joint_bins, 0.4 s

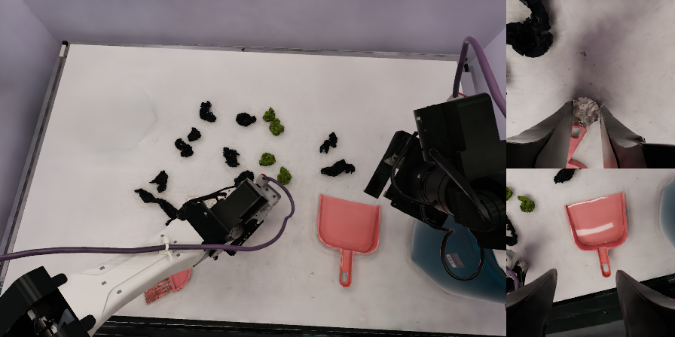R joints 19 87 97 -78 11 41, 294 -218 253, 41 -7 -91, -39 -91 -11, 61. L joints -47 106 64 -30 -1 -5, 251 51 16, 23 -20 -95, -65 -76 1, 25. Camera 147 2 763, 34 1 -94, 4 -100 1

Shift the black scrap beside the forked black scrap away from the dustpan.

124 164 136 135 126 166 185 128 124 134 118 128 127 41
